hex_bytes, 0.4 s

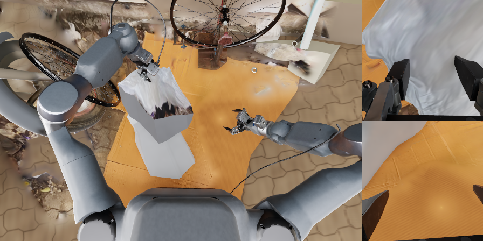R 222 1087 258, -61 70 37, 50 -3 87, 101. L -159 972 445, 22 97 -9, -58 6 -81, 50. Camera 1319, -2 97 22, 100 2 0

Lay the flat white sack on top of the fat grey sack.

8008008008008008000027F580964F8008008007B0
